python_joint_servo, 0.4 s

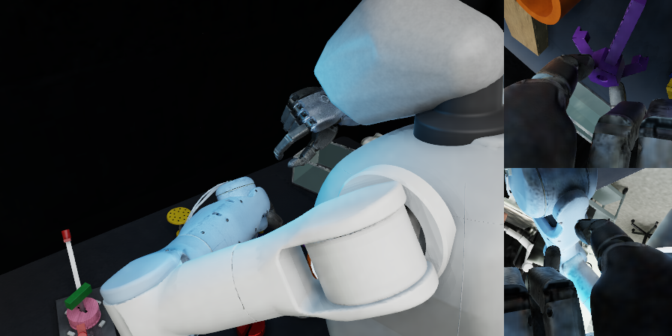R joints 94 -62 -2 123 -118 -19 23, 320 5 329, 18 68 -71, -22 -68 -70, 26, tips -53 -75 197, -49 -107 197, -27 -76 98, -7 -80 92, 11 -87 83. L joints 65 -36 7 99 -87 16 -24, 379 -50 87, -28 -43 -86, 95 -24 -19, 25, tips -47 79 196, -47 114 197, -22 76 100, -3 78 94, 16 85 83. Camera -194 547 797, 63 -56 -55, -66 -75 0
right.servo_j([1.648, -1.087, -0.032, 2.144, -2.053, -0.338, 0.405])
right.gripper.move(0.026)
right.move_thumb(-0.053, -0.075, 0.197)
right.move_index(-0.049, -0.107, 0.197)
right.move_middle(-0.027, -0.076, 0.098)
right.move_ring(-0.007, -0.080, 0.092)
right.move_little(0.011, -0.087, 0.083)
left.servo_j([1.133, -0.635, 0.119, 1.736, -1.524, 0.283, -0.416])
left.gripper.move(0.025)
left.move_thumb(-0.047, 0.079, 0.196)
left.move_index(-0.047, 0.114, 0.197)
left.move_middle(-0.022, 0.076, 0.100)
left.move_ring(-0.003, 0.078, 0.094)
left.move_little(0.016, 0.085, 0.083)

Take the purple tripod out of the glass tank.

right.gripper.move(0.029)
right.move_thumb(-0.053, -0.076, 0.197)
right.move_index(-0.048, -0.106, 0.197)
left.servo_j([1.152, -0.539, 0.044, 1.709, -1.748, 0.253, -0.420])
left.gripper.move(0.010)
left.move_index(-0.047, 0.114, 0.196)
